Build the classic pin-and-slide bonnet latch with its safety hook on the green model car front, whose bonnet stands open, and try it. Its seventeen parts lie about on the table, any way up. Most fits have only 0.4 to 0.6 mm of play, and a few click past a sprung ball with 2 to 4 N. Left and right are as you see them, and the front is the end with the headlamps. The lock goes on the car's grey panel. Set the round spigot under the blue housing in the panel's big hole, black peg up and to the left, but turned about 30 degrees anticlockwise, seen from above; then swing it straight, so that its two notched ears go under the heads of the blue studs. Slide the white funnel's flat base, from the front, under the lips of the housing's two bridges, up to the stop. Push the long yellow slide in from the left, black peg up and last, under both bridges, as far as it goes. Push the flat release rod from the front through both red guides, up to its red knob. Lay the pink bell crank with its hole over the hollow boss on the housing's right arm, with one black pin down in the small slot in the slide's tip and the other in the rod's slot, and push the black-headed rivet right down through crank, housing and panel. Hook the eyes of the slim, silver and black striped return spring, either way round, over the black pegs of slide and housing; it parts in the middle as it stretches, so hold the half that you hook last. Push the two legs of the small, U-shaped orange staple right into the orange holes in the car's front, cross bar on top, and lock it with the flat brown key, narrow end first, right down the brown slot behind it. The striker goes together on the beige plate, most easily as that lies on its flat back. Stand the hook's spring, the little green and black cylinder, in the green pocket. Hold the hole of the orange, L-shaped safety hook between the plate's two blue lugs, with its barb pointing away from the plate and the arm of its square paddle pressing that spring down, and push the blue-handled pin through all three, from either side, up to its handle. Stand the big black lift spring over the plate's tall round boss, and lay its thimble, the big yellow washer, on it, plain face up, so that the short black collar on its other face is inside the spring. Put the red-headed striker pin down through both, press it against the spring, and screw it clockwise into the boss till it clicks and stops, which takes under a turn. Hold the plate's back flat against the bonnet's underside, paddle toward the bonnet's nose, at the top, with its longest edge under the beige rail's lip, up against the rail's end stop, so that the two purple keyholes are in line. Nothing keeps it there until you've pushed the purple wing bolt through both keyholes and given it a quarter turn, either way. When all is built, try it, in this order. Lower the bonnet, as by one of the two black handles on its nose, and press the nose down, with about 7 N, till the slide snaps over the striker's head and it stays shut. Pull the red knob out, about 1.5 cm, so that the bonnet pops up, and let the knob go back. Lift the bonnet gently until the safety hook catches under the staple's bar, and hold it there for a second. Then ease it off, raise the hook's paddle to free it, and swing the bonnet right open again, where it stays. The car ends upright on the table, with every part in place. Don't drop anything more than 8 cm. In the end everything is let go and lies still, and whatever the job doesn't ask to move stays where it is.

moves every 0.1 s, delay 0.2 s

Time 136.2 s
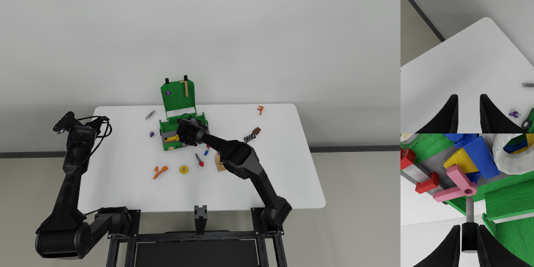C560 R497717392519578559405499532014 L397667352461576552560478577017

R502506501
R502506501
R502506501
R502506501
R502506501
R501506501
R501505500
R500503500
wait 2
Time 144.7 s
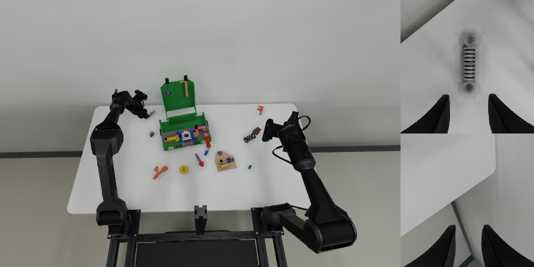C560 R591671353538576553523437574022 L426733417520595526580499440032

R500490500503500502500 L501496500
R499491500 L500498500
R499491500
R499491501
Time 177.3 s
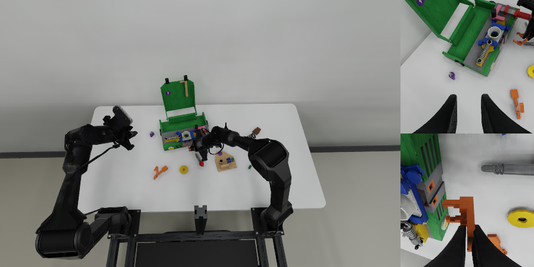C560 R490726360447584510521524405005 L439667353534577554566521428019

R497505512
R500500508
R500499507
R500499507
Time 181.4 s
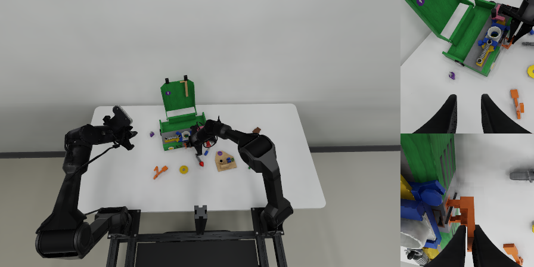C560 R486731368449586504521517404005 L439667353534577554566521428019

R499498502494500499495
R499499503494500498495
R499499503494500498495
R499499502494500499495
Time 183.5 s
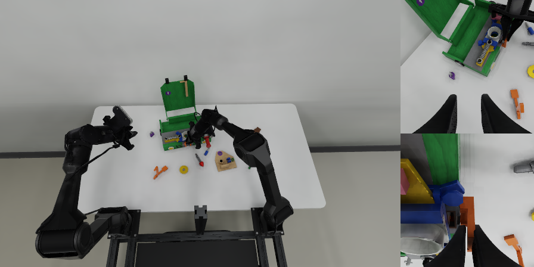C560 R486730372453587488522499402005 L439667353534577554566521428019

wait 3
R500500500
R500500499500499500495
R500500499500499500514
R500500500500499500508
hold
R501501496
R501501496
R501501496
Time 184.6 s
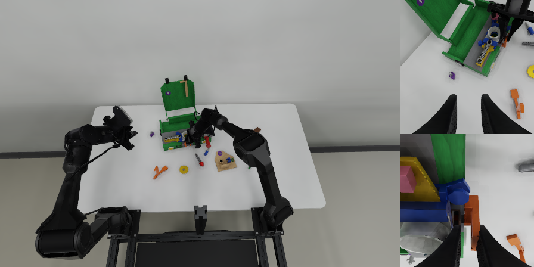C560 R485730372452587489522500402013 L439667353534577554566521428019

R504497497
R506492498
R509486500
R512479500
R524474506502499497500
R535472512505498495500
R550483520510496490500
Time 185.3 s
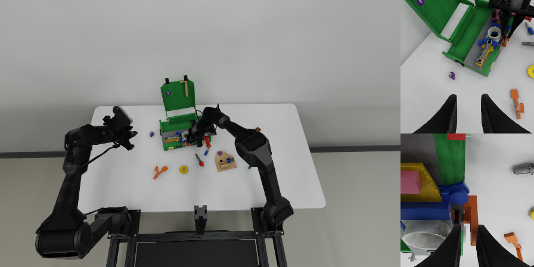C560 R488728373452587488522499402013 L439667353534577554566521428019

R561495526513493487500
R567503526514491484508
R570507524513490483508
R570506522513490482511
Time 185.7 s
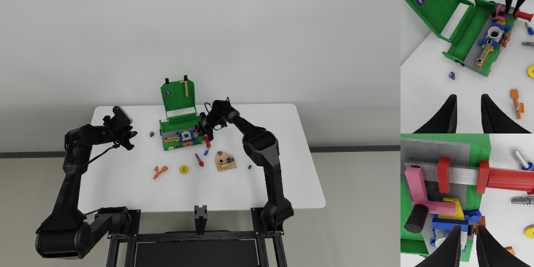C560 R504723381461592496527507404014 L439667353534577554566521428019

R571504521513489481508
R572501519512489481510
R572499518511488480507
R573497515510487480509
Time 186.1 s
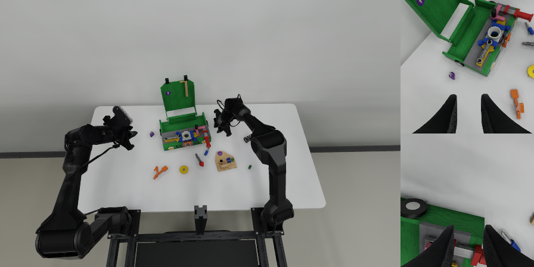C560 R527726389480598506539513409027 L439667353534577554566521428019

R573496513509486479507
R574493510508486479510
R574492509507486478508
R573494507505485478505
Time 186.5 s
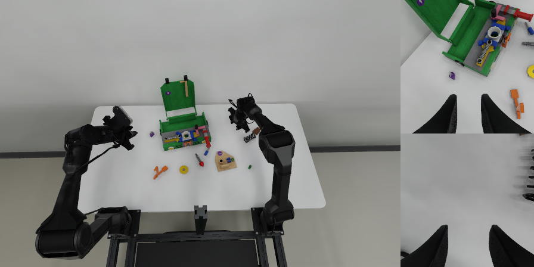C560 R551727394500599514555512417038 L439667353534577554566521428019

R572497506504485478500
R553511505502489485500
R534523505502493491500
R515520503501496496500
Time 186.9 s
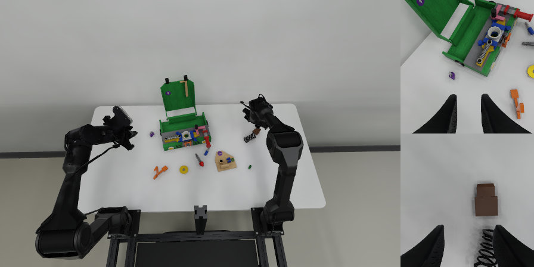C560 R575726397519596521568502427043 L439667353534577554566521428019

R504514500500497498500
R501505498
R500501499
R500501498
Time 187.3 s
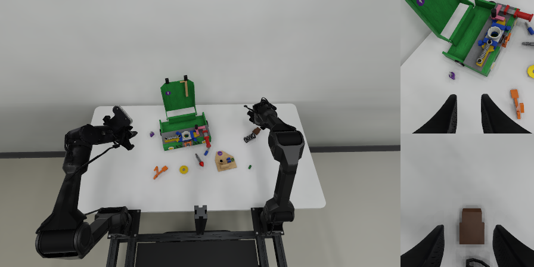C560 R581731399522595523571500430043 L439667353534577554566521428019

R500501498
hold
hold
hold
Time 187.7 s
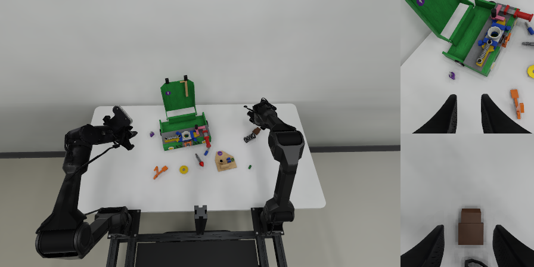C560 R581732398523595523572500430043 L439667353534577554566521428019

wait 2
R502507502501501499500
R504514504
R506520504502501499500
R505522503
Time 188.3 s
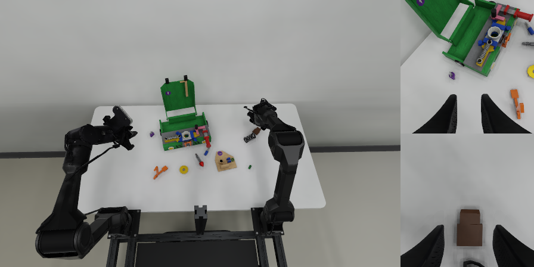C560 R582732399524594524572499431043 L439667353534577554566521428019

R506519502501502499500
R506516502
R507513502
R506512502
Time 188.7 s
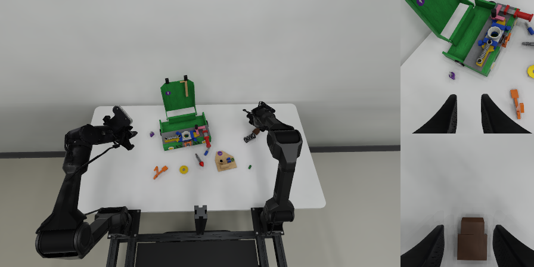C560 R582738400525593526572500431043 L439667353534577554566521428019

R506511502
R505510503
R505510504
R505506504
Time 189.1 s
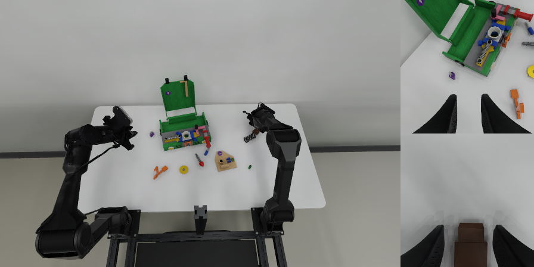C560 R583741400525593525572499431043 L439667353534577554566521428019

R504503504
R504500504
R503500504
R503500504501501500460
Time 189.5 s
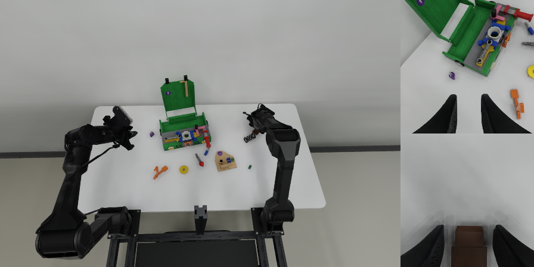C560 R584743400525594525572499431043 L439667353534577554566521428019

R503500504501501500460
R503500503501501500471
R502500501500501500476
R501500501500500500476
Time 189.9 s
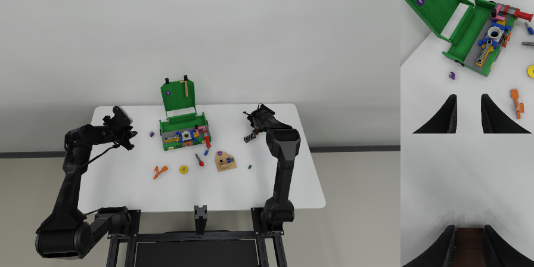C560 R584743401525593525572499430024 L439667353534577554566521428019

R500500500500500500476
hold
hold
hold
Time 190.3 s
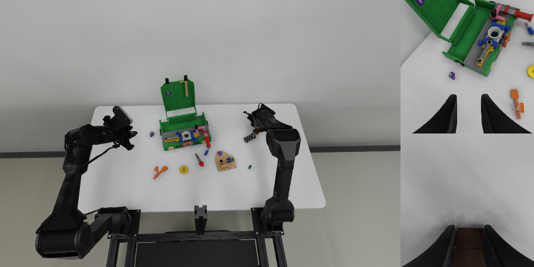C560 R584743401525593525571500430024 L439667353534577554566521428019

hold
R500495499 L522505511504505496500
R500490499 L544509521508510492500
R500483499 L561516525511512490506
R500476500 L568521524511512490506
R489465497499500504490 L568525518510509491510
R479459493499500507490 L568528513509507492507
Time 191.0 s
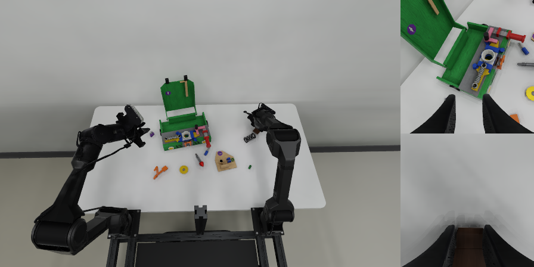C560 R585742401526593525572499430024 L452670359546568557561523424023

R459463486497500512490 L564536504509504494510
R442471480495499517490 L560541497508502497507
R431477477494498520490 L550549488508499503508
R427480475494498521490 L542554483508497508506
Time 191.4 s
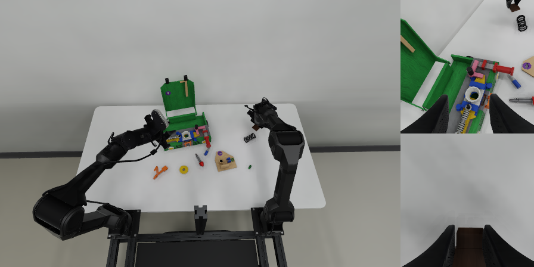C560 R578731399519595524571504429024 L476679362557557559556526421036

R428481473494498521490 L531550492507496508500
R428482471493498521490 L523543503505497508500
R428483470492498521490 L513526505503498504500
R428482470492498521490 L506513503
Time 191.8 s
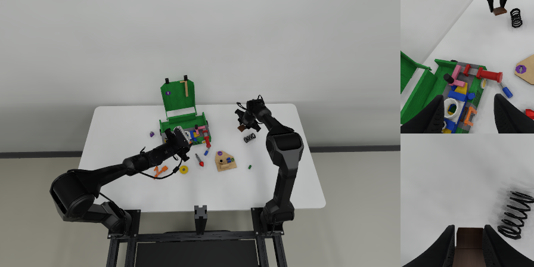C560 R556725393497598519569516430024 L490695358552556565556535425043

R429482470493498521490 L504503500
R429482469493498521490 L502502499
R429481469493498522490 L502502498
R429481469493498522490 L502502498
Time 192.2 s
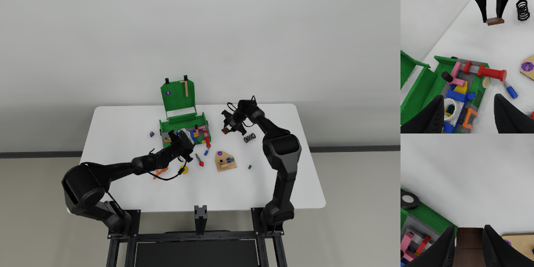C560 R534720385475596512565526429024 L492700360550555567556538427043

R435482471493498520490 L501502498
R442483474494498518490 L501502499
R456486480495498513490
R468489484497499510490
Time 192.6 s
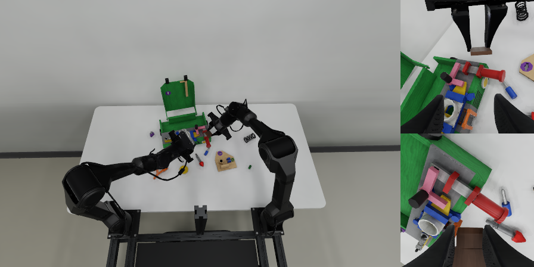C560 R512715377454589506559535427024 L492700360550555567556538426043

R475491487498499508490
R478492489498499507490
R484493491499499505490
R489495493499499504490
